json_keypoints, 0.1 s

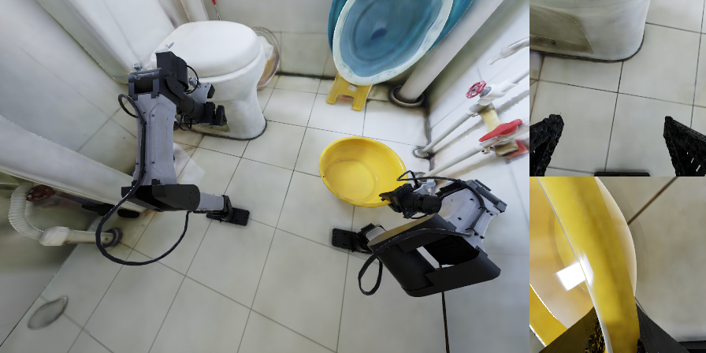R 172 -337 98, 39 36 -85, -64 -56 -53, 17. L 279 327 311, 48 -1 -87, 2 -100 2, 94. Camera -92 -2 709, 40 20 -89, 22 -97 -12
{"right": {"points": [125.3, -380.3, 200.1, 183.6, -327.0, 107.9, 159.9, -347.8, 88.4]}, "left": {"points": [220.8, 328.5, 415.6, 280.1, 270.5, 311.8, 277.9, 384.5, 309.5]}}

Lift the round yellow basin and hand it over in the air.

{"right": {"points": [128.1, -362.5, 241.3, 181.8, -312.3, 146.0, 169.4, -323.6, 135.1]}}
